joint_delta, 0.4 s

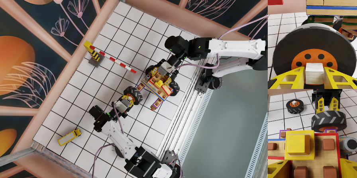R joints 16 73 56 -31 -47 -41, 273 -99 215, 23 83 -52, 97 -26 1, 63. L joints -14 127 97 -65 74 94, 364 55 140, -25 -93 -28, -97 26 1, 20. Camera 302 123 924, 8 -16 -98, -89 -46 0

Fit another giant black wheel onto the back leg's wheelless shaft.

R500512484463535502488 L474503477527499489487
